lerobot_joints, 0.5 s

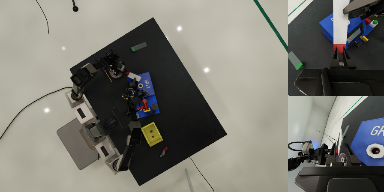R joints 57 123 -95 -40 -12 38, 427 167 188, 66 73 -16, 25 -41 -88, 29. L joints 11 85 -65 13 -57 52, 395 253 154, 40 -70 -59, -87 -50 1, 16. Camera 382 -31 1459, 3 5 -100, 85 -52 0
{"right_j1.pos": 56.7, "right_j2.pos": 123.5, "right_j3.pos": -94.7, "right_j4.pos": -39.7, "right_j5.pos": -12.3, "right_j6.pos": 37.8, "right_grip.pos": 29, "left_j1.pos": 10.5, "left_j2.pos": 84.7, "left_j3.pos": -65.1, "left_j4.pos": 13.4, "left_j5.pos": -57.1, "left_j6.pos": 51.9, "left_grip.pos": 16}

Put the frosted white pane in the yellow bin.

{"right_j1.pos": 56.3, "right_j2.pos": 126.9, "right_j3.pos": -102.0, "right_j4.pos": -35.7, "right_j5.pos": -11.9, "right_j6.pos": 37.9, "right_grip.pos": 28, "left_j1.pos": 10.5, "left_j2.pos": 84.7, "left_j3.pos": -65.1, "left_j4.pos": 13.4, "left_j5.pos": -57.1, "left_j6.pos": 51.9, "left_grip.pos": 0}
